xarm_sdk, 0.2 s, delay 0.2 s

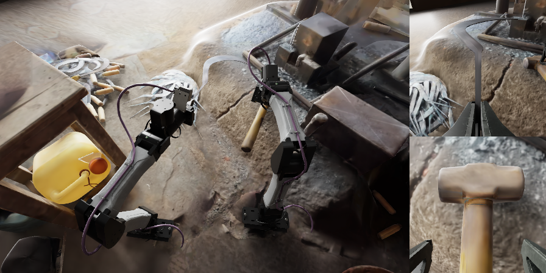R 467 -309 269, 54 -29 -79, -46 -89 1, 74. L 367 37 393, 84 -50 -20, -51 -86 0, 4. Camera -141 17 939, 54 -3 -84, -7 -100 -1
right.set_servo_cartesian([466.6, -309.4, 268.8, 179.6, -37.7, -27.4])
right.set_gripper_position(702)
left.set_servo_cartesian([366.9, 37.3, 393.3, 179.3, -78.5, -29.7])
left.set_gripper_position(40)

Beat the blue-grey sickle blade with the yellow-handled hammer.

right.set_servo_cartesian([488.7, -325.2, 233.5, 181.5, -38.9, -30.5])
right.set_gripper_position(637)
left.set_servo_cartesian([367.2, 37.5, 393.0, 179.3, -78.5, -29.7])
left.set_gripper_position(0)
